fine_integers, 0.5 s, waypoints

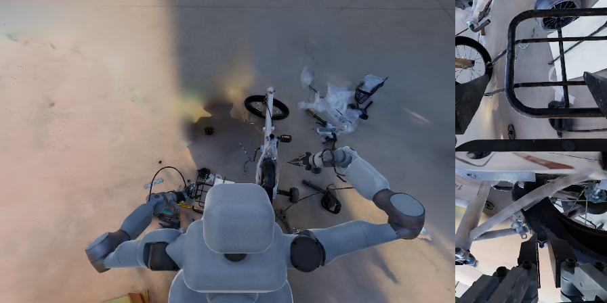R 503 -321 392, 31 59 -74, -94 6 -35, 11. L 430 166 191, 48 -74 -47, -49 22 -84, 91. Camera -134 27 1565, 51 0 -86, 0 -100 1
50317,-32067,39238,-17638,16631,2461,1066,43024,16593,19106,-10803,23412,-15334,9060

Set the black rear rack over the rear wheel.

52731,-30476,38532,-17576,16659,2504,0,44141,14608,17872,-10799,23424,-15352,9210
